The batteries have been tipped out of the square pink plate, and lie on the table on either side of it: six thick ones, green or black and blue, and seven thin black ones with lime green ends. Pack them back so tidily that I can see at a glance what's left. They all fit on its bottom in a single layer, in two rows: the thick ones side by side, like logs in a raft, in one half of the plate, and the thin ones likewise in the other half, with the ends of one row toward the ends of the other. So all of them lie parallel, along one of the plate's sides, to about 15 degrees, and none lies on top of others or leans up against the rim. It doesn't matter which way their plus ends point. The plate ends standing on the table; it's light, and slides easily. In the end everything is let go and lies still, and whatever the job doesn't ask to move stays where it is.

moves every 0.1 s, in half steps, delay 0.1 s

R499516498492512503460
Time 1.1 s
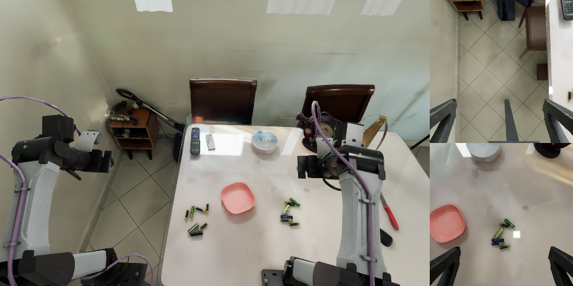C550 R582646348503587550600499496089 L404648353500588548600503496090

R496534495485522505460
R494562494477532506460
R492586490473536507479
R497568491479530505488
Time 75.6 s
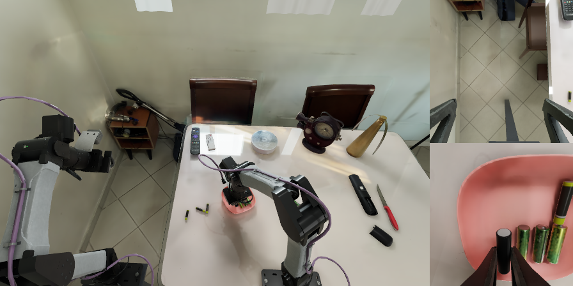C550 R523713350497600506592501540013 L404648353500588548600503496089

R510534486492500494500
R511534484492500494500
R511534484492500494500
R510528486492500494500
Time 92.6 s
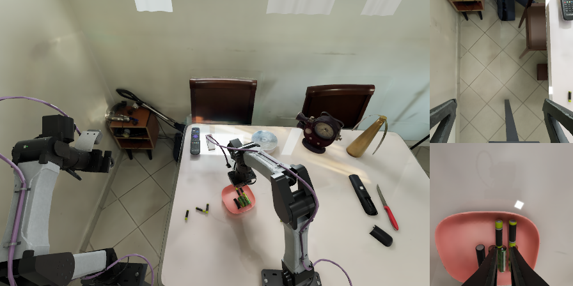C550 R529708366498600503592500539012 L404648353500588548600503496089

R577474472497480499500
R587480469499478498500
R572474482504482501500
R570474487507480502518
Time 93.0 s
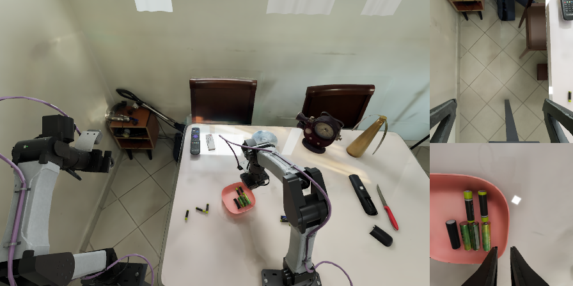C550 R541706362500600499590501544012 L404648353500588548600503496089

R570476489507478502518
R580478488507476502509
R567478492507480502500
R567478492509478501500
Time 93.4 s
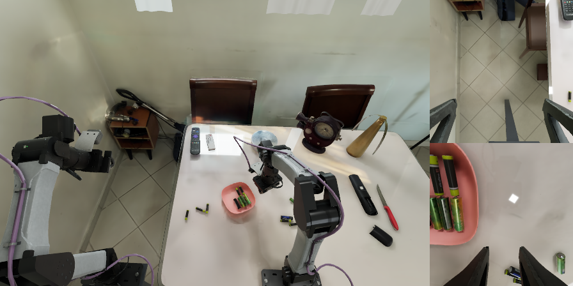C550 R556705359499600498587501550030 L404648353500588548600503496089

R569478492509476501500
R580480486508474499500
R569478492508478499500
R568480490508476499500
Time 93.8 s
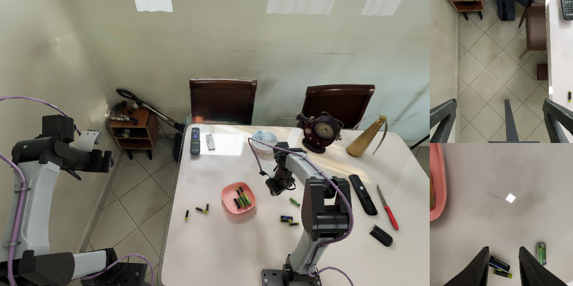C550 R568705356499600499583502556030 L404648353500588548600503496089

R570480489506476500500
R580482486506476500500
R570480487506478498500
R555484488506476498500
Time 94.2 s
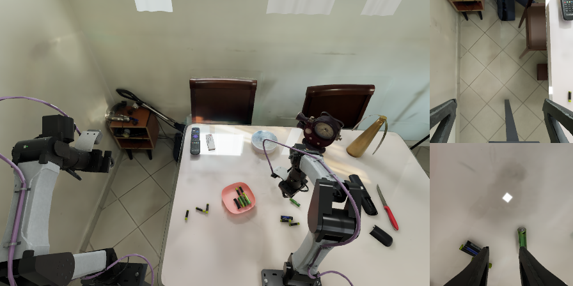C550 R580705354499600499579502561030 L404648353500588548600503496089

R546486491506474498500
R542486492506476498500
R540486493506480498500
R523494494506484498500
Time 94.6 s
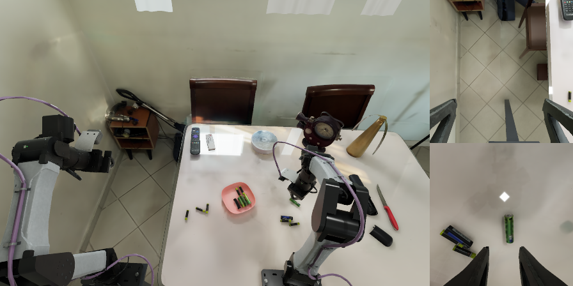C550 R587705353498600499574502568030 L404648353500588548600503496089

R509500497504488499500
R502504499504492499500
R503504501504494499500
R503504501504496499500
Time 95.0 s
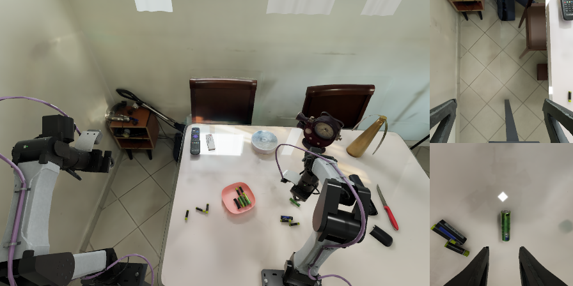C550 R589706352498600500571501571030 L404648353500588548600503496089

R502506499
R502508499
R502506499
hold
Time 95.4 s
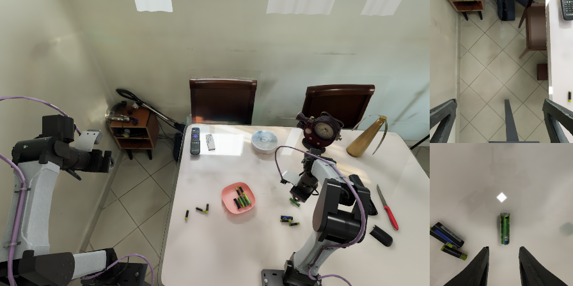C550 R589708352499600501570500571030 L404648353500588548600503496089

hold
hold
hold
hold
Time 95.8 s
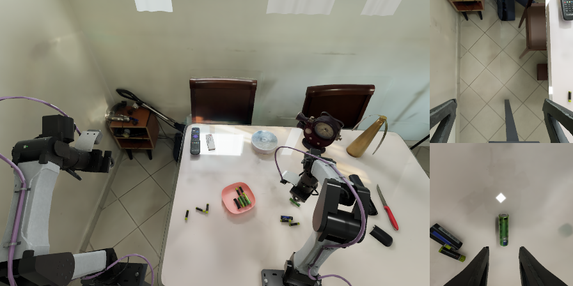C550 R589708353499600502570499571030 L404648353500588548600503496089

hold
hold
hold
R502514499
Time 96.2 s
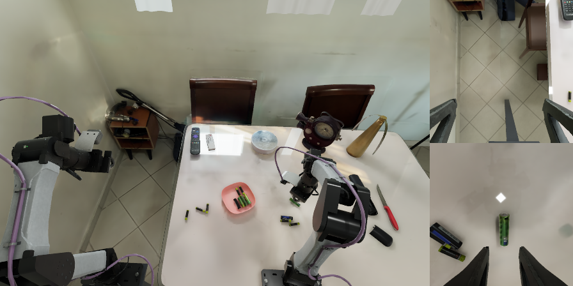C550 R589708353499600502569500572030 L404648353500588548600503496089

R504528499
R504536501500502500500
R504538505
R503534508
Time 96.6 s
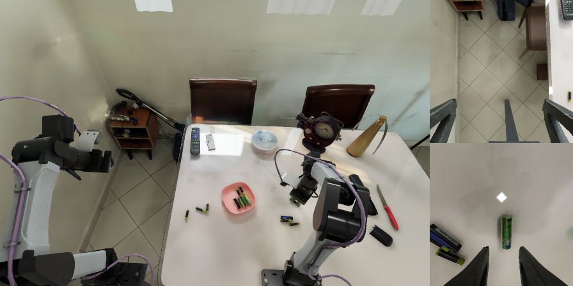C550 R589712351499600501570500572030 L404648353500588548600503496089

R503528509
R503524509
R503518508
R502518506
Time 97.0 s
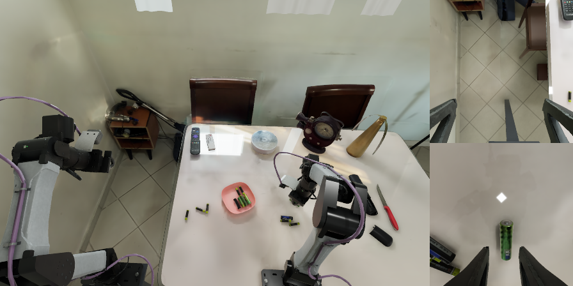C550 R590715352499600501570500572030 L404648353500588548600503496089

R501520504
R501520504
R501518504
R501512504
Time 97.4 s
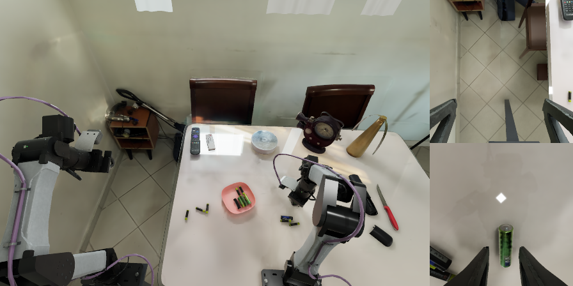C550 R590717352499600501570500572030 L404648353500588548600503496089

R501508504
R501506504
R501506502
R501506502
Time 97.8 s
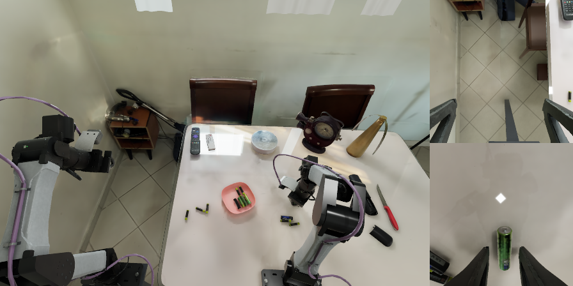C550 R590718352499600502570499572030 L404648353500588548600503496089

hold
hold
hold
hold
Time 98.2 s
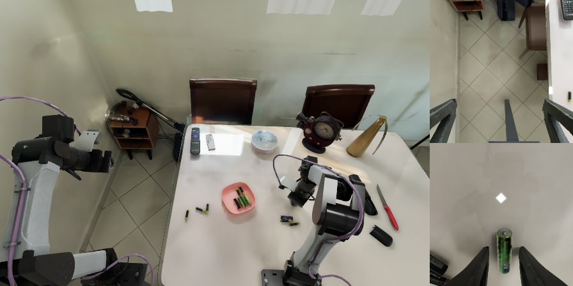C550 R590719352499600501570500572030 L404648353500588548600503496089

R500498500500502500479
R500498500500500500479
R500498500500500500490
hold
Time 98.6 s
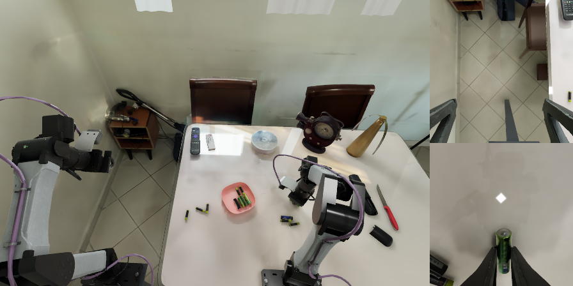C550 R590719352499600501570500572013 L404648353500588548600503496089

hold
hold
R503452509506500498505
R505406520511500496500
R480398509508506497500
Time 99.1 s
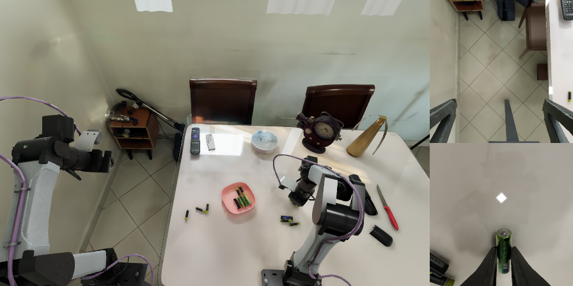C550 R590718352499600501570500572013 L404648353500588548600503496089

R453404497502512499500
R442438479494512502500
R424462475491512503500
R420468481494514502500
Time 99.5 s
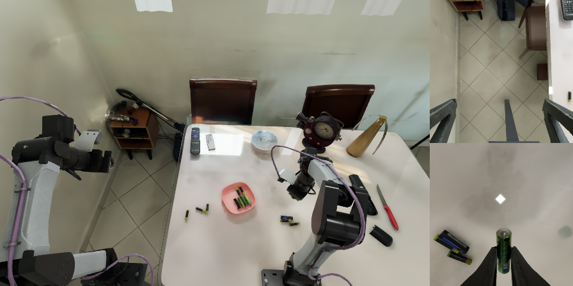C550 R585707353499600502572499569013 L404648353500588548600503496089

R411464488500516500500
R432466491504514499500
R434472491504516499500
R428476488502518499500
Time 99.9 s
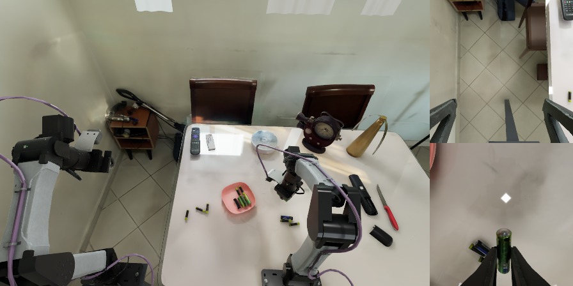C550 R572704352499600500575501566013 L404648353500588548600503496089

R415478486502520499500
R433480489502514499500
R434480491504516499500
R430480492504518501500
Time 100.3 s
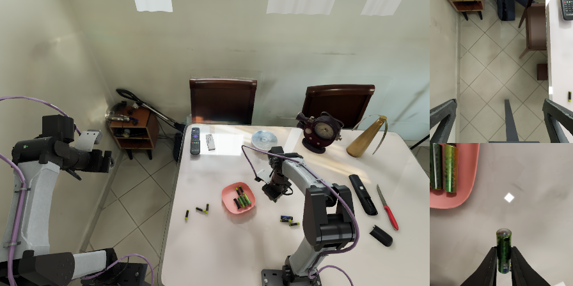C550 R561704350500600498579501562013 L404648353500588548600503496089

R415480493504520501500
R431480496504514501500
R432480500504516501500
R426482500503518501500
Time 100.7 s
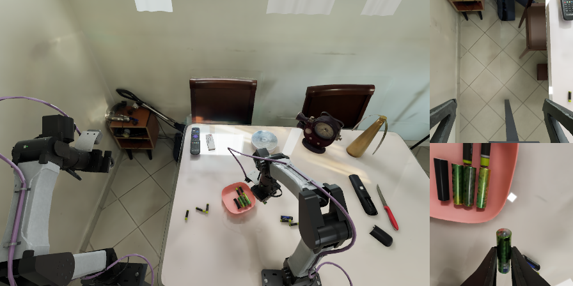C550 R550703348501600498581500558013 L404648353500588548600503496089

R413486498503518501500
R429492496501514502500
R432494493501516502500
R426492493499518503500
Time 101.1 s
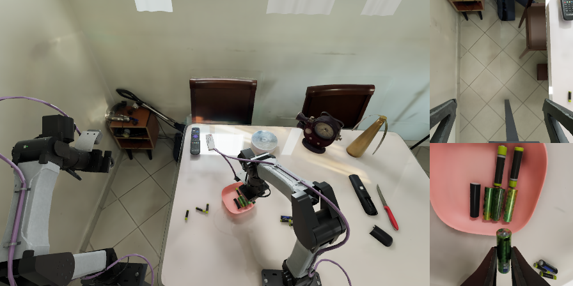C550 R538702348501600500585499553013 L404648353500588548600503496089

R414490495501518502500
R425492496501514502500
R439496493499516503500
R449498494499518503500
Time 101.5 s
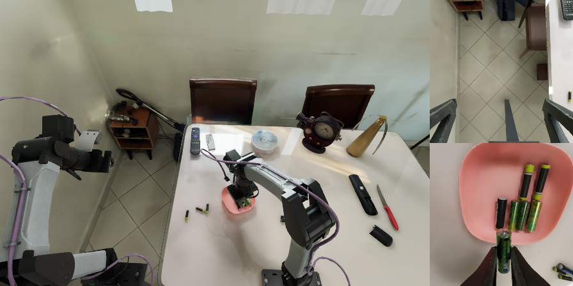C550 R527702347501600500588499547013 L404648353500588548600503496089

R449498494499516503500
R454496494499512503500
R469504496499508503500
R483508499
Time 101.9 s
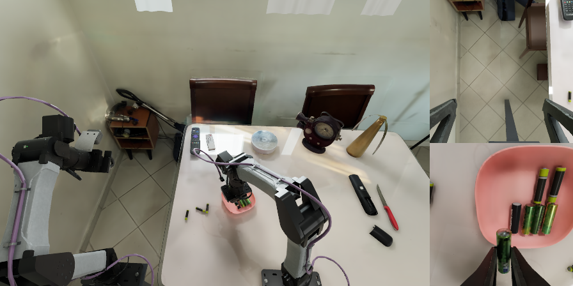C550 R522703347502600499591499541013 L404648353500588548600503496089

R489514499
R489516499
R492518503
R497520503501502502500
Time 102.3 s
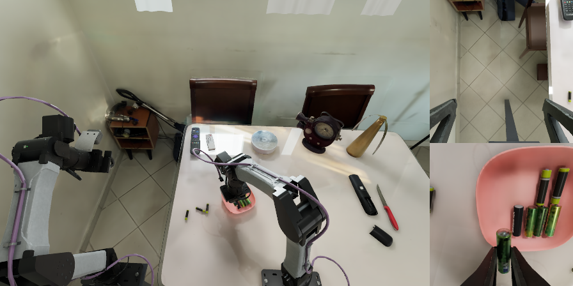C550 R521704347502600499592499539013 L404648353500588548600503496089

R499518504
R498514501
R496508501
R496506501
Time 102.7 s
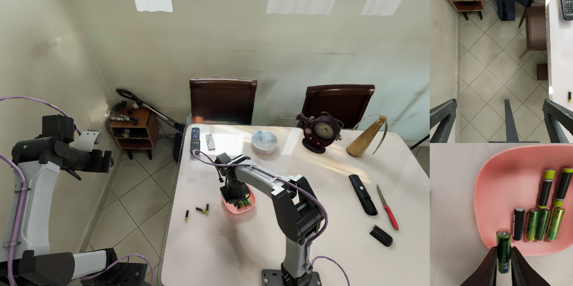C550 R521706347502600499592499539013 L404648353500588548600503496089

R496504501
R496504501
R497504499
R499504498
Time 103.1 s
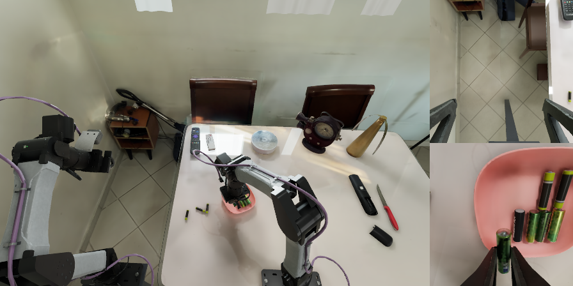C550 R521706347501600499592499539013 L404648353500588548600503496089

hold
hold
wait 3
R502518499
R502530499
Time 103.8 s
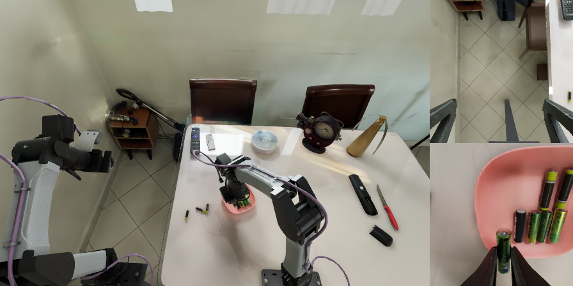C550 R521707347501600499592500539013 L404648353500588548600503496089

R502538499500498500500
R501530502
R498522507
R497516509
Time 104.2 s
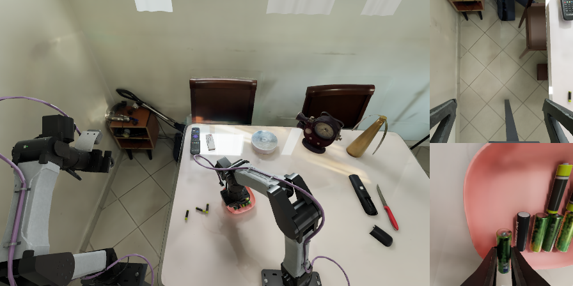C550 R522713346502600497592499539013 L404648353500588548600503496089

R496518508
R497518505
R497514503
R497512503
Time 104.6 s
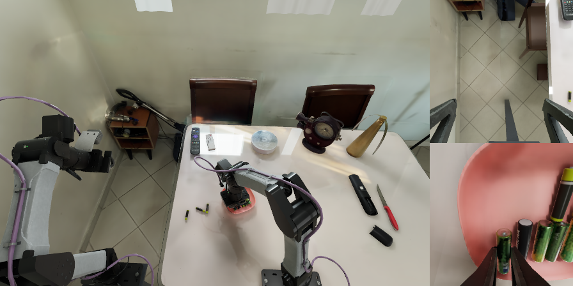C550 R522715346501600498592500538013 L404648353500588548600503496089

R497514505
R499510503
R499506503
hold
